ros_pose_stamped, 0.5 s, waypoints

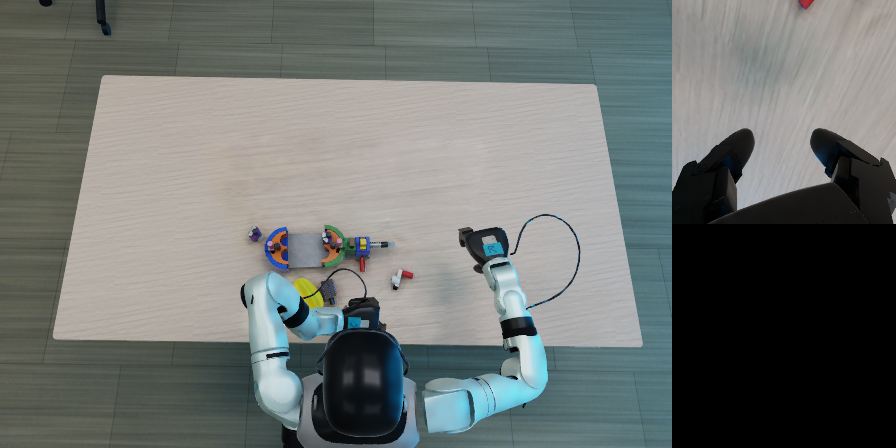R 320 -264 147, 1 1 -100, 90 44 2, 47, tips -13 53 128, -13 109 126, -47 42 56. L 175 -21 81, 31 -13 -94, -35 -94 1, 27, tips 11 61 127, 11 96 129, 46 40 54. Camera 59 57 1200, 30 0 -95, 3 -100 1
right_pose: {position: {x: 0.3205, y: -0.2639, z: 0.1474}, orientation: {x: 0.527, y: 0.850, z: 0.008, w: 0.002}}
right_gripper: {position: 0.0472}
right_thumb: {thumb_x: -0.0130, thumb_y: 0.0530, thumb_z: 0.1277}
right_index: {index_x: -0.0133, index_y: 0.1089, index_z: 0.1259}
right_middle: {middle_x: -0.0469, middle_y: 0.0423, middle_z: 0.0557}
left_pose: {position: {x: 0.1753, y: -0.0211, z: 0.0814}, orientation: {x: 0.970, y: -0.174, z: 0.166, w: 0.035}}
left_gripper: {position: 0.0272}
left_thumb: {thumb_x: 0.0112, thumb_y: 0.0611, thumb_z: 0.1266}
left_index: {index_x: 0.0112, index_y: 0.0963, index_z: 0.1294}
left_middle: {middle_x: 0.0458, middle_y: 0.0396, middle_z: 0.0542}

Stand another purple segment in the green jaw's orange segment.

right_gripper: {position: 0.0541}
right_thumb: {thumb_x: -0.0129, thumb_y: 0.0538, thumb_z: 0.1276}
right_index: {index_x: -0.0132, index_y: 0.1084, index_z: 0.1259}
right_middle: {middle_x: -0.0469, middle_y: 0.0423, middle_z: 0.0556}
left_pose: {position: {x: 0.1802, y: -0.0215, z: 0.0582}, orientation: {x: 0.972, y: -0.163, z: 0.166, w: 0.034}}
left_gripper: {position: 0.0336}
left_thumb: {thumb_x: 0.0111, thumb_y: 0.0615, thumb_z: 0.1265}
left_index: {index_x: 0.0110, index_y: 0.0955, index_z: 0.1292}
